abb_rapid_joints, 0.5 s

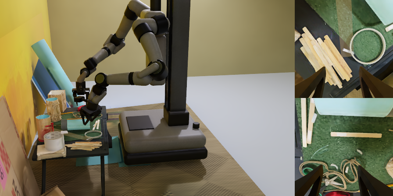R joints -28 24 -59 -91 -27 46 -58, 468 -35 118, 1 15 -99, 100 2 1, 49. L joints 8 53 -15 -122 10 59 -28, 427 233 118, 26 -22 -94, -65 -76 0, 49. Torso joints 245. Base. Camera 367 1828 820, -15 -93 -34, -99 16 0
T_ROB_R: MoveAbsJ [-28.1,24.1,-59.4,-90.6,-27.4,45.6,-58.5], vmax, fine, tool0;
T_ROB_R: g_MoveTo 49.3;
T_ROB_L: MoveAbsJ [8.1,52.8,-15.0,-122.3,10.3,58.9,-28.2], vmax, fine, tool0;
T_ROB_L: g_MoveTo 48.8;
Set_torso [244.7];
Set_base [0.0,0.0,0.0];

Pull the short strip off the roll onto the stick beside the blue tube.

T_ROB_R: MoveAbsJ [-28.3,24.1,-59.6,-90.6,-27.2,45.7,-58.8], vmax, fine, tool0;
T_ROB_R: g_MoveTo 49.9;
T_ROB_L: g_MoveTo 50.1;
Set_base [-0.1,0.0,0.0];
